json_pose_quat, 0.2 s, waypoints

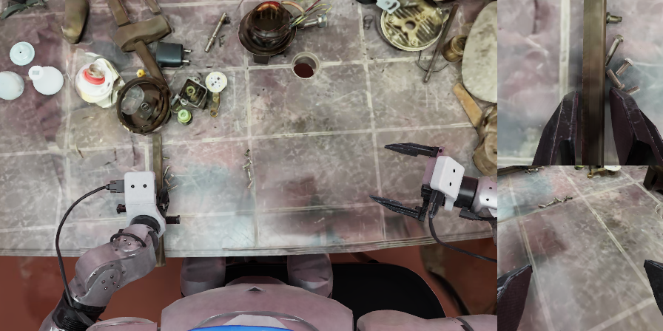R 213 -216 109, 30 85 -44, 94 -34 -1, 82. L 188 183 14, 58 3 -81, 4 -100 0, 20. Camera 153 2 701, 12 1 -99, 0 -100 -1
{"right": {"position": [0.213, -0.216, 0.109], "rotation": [0.310, -0.695, -0.484, -0.432], "gripper": 0.082}, "left": {"position": [0.188, 0.183, 0.014], "rotation": [0.008, -0.952, -0.018, -0.305], "gripper": 0.020}}

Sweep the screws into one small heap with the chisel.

{"left": {"position": [0.185, 0.131, 0.011], "rotation": [-0.001, -0.956, 0.001, -0.293], "gripper": 0.000}}
